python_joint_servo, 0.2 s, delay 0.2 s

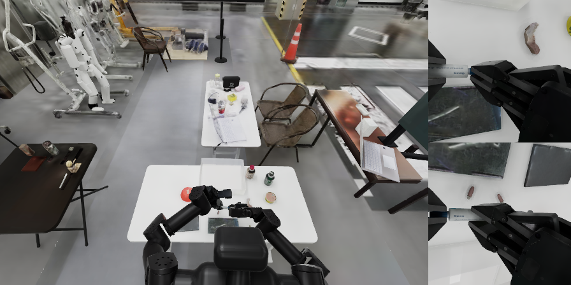R joints -14 -30 42 -108 27 25 45, 446 -30 109, 42 58 -70, 86 -1 50, 7. L joints -38 26 -55 -96 -16 48 -72, 451 35 112, 0 -43 -90, -100 2 0, 17. Camera -51 77 1263, 68 1 -74, 4 -100 2
right.servo_j([-0.247, -0.531, 0.733, -1.893, 0.479, 0.444, 0.790])
right.gripper.move(0.007)
left.servo_j([-0.661, 0.452, -0.959, -1.677, -0.280, 0.846, -1.253])
left.gripper.move(0.017)

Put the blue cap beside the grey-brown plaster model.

right.servo_j([-0.222, -0.586, 0.692, -1.898, 0.449, 0.405, 0.786])
right.gripper.move(0.000)
left.servo_j([-0.662, 0.454, -0.960, -1.675, -0.284, 0.852, -1.254])
left.gripper.move(0.000)
